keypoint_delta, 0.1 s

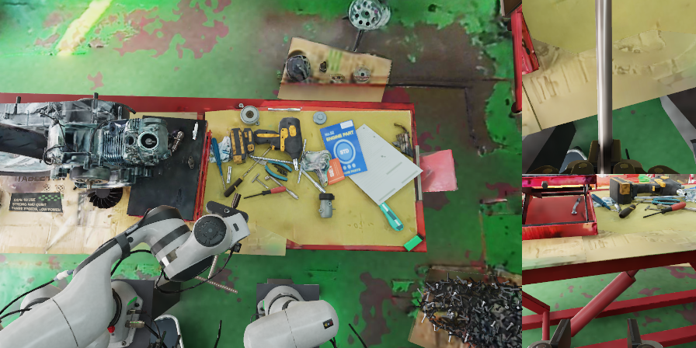R -296 1226 -315, 23 41 88, 97 0 -25, 47. L -127 1118 -15, -4 100 -8, 95 1 -32, 11. Camera 1332, 0 98 18, 100 0 0

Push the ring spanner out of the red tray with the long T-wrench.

R500500500496500502505500499 L457493466496500501515501489
